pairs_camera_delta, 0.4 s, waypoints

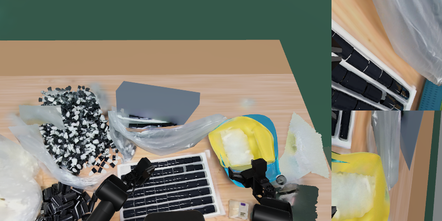R 333 242 1020, -25 -40 88, 96 -24 17, 107. L -75 306 1169, 51 -8 86, 68 65 -35, 6. Camera 1251, 2 -50 -87

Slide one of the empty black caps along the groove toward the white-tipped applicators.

L: position x=+28 y=-18 z=+19 rotation rx=-1.1 ry=+3.0 rz=+5.9 grip=-1
